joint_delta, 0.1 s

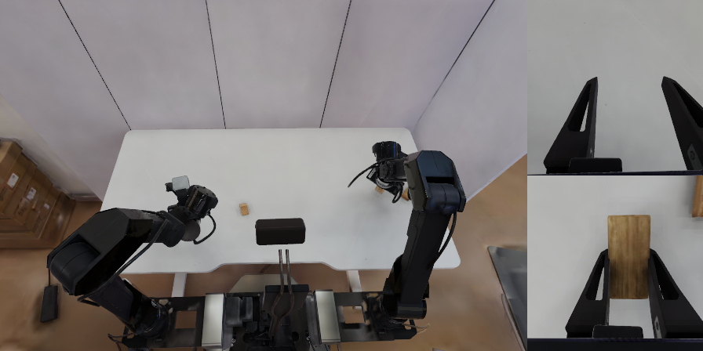R joints -4 120 -59 5 -17 35, 396 -409 59, 36 -34 -87, -68 -74 0, 29. L joints -37 93 -31 -11 38 -38, 298 232 143, 74 19 -65, 24 -97 -1, 53. Camera -133 28 919, 56 -2 -83, -3 -100 0

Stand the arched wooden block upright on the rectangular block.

R470505490496506486471 L500500500500500500501
